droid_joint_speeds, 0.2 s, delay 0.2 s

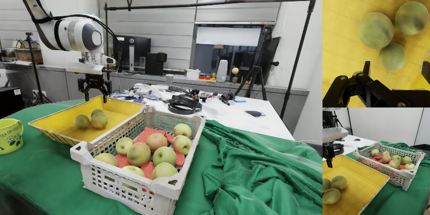R joints 17 34 5 -105 -1 141 3, 601 252 122, 1 3 -100, -35 94 3, 80. Camera 93 -297 357, 86 38 -34, 42 -91 5

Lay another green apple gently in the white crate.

[0.02, 0.08, 0.00, 0.08, -0.01, -0.02, -0.02, 0.08]
